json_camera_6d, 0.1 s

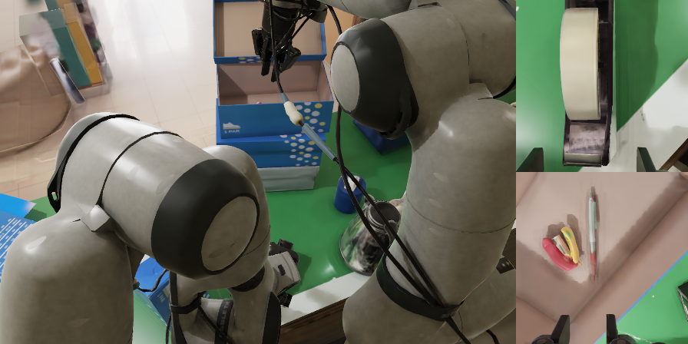R 30 -239 956, -13 70 70, 68 58 -45, 30. L 16 295 954, 11 39 91, 92 31 -25, 70. Camera 1003, 0 -63 -78
{"right": {"position": [0.030, -0.239, 0.956], "rotation": [0.718, -0.425, 0.550, 0.684, 0.576, -0.448], "gripper": 0.030}, "left": {"position": [0.016, 0.295, 0.954], "rotation": [0.382, -0.867, 0.320, 0.917, 0.313, -0.247], "gripper": 0.070}}

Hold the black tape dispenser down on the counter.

{"right": {"position": [0.036, -0.184, 0.931], "rotation": [0.716, -0.444, 0.539, 0.692, 0.558, -0.459], "gripper": 0.030}, "left": {"position": [0.022, 0.298, 0.965], "rotation": [0.358, -0.878, 0.317, 0.927, 0.294, -0.233], "gripper": 0.030}}
